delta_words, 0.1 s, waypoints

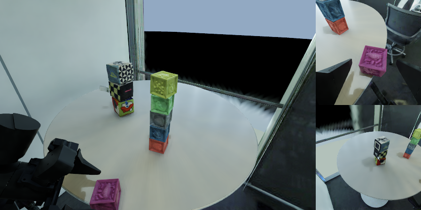R -133 325 183, 78 59 22, 27 0 -96, 86. Camera 388, 1 49 87, 100 -3 0

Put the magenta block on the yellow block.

R right 17 down 32 away 5 tipaway 0
